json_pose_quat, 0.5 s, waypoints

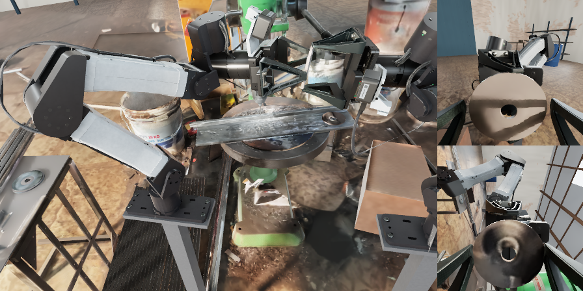R 112 -29 827, -18 98 13, -2 -13 99, 82. L 121 -10 832, -18 -98 6, -98 18 4, 98. Camera -413 4 1065, 75 24 -61, 22 -97 -11
{"right": {"position": [0.112, -0.029, 0.827], "rotation": [0.051, 0.075, -0.656, -0.750], "gripper": 0.082}, "left": {"position": [0.121, -0.010, 0.832], "rotation": [0.568, 0.451, -0.516, 0.456], "gripper": 0.098}}

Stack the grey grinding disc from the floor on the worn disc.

{"right": {"position": [0.114, -0.028, 0.826], "rotation": [0.051, 0.069, -0.658, -0.748], "gripper": 0.066}, "left": {"position": [0.121, -0.009, 0.831], "rotation": [0.563, 0.445, -0.522, 0.461], "gripper": 0.066}}
